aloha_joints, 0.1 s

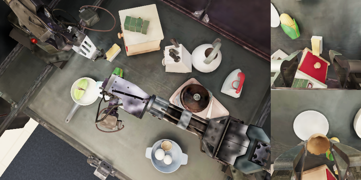R joints 6 48 -45 0 86 -102, -56 93 89, 1 0 -100, -31 95 -1, 39. L joints -13 -32 65 37 49 -117, 42 264 91, 35 -32 -88, 18 94 -27, 62. Camera -101 1 726, 14 9 -99, 53 -84 0
[-0.232, -0.558, 1.143, 0.638, 0.858, -2.047, 0.99, 0.102, 0.840, -0.778, -0.002, 1.502, -1.786, 0.62]

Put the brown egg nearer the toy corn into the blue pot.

[-0.232, -0.558, 1.143, 0.638, 0.858, -2.047, 0.99, 0.147, 0.746, -0.618, -0.003, 1.457, -1.610, 0.46]
